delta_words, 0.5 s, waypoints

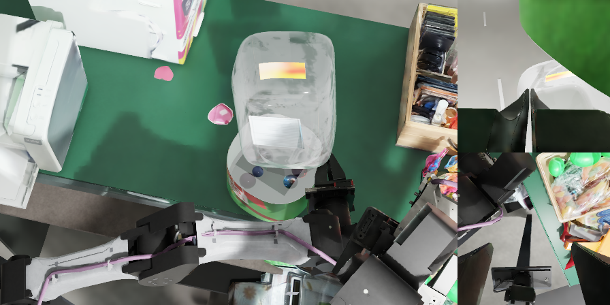R 215 1007 249, 29 86 43, 84 -1 -54, 87. L 162 1158 509, -7 7 100, -100 5 -7, 1. Camera 1336, 0 92 40, 100 0 0

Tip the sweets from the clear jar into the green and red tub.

R right 0 L left 1 down 3 tipaway 1 tipleft 1 close 1
